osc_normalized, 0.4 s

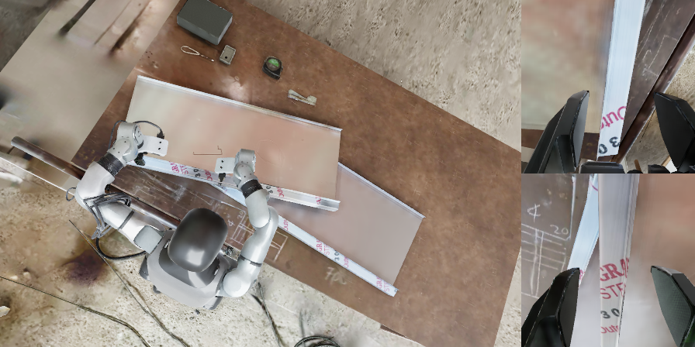R 306 -7 147, -8 -11 -99, 94 32 -12, 51. L 202 301 160, -5 -17 -98, -91 -39 11, 50. Camera 3 -3 1363, 28 -4 -96, 48 -86 17

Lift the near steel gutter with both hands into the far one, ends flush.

[0.000, 0.000, 0.000, 0.000, 0.000, 0.000, -0.22, 0.033, -0.057, -0.002, -0.017, 0.003, -0.047, -0.21]
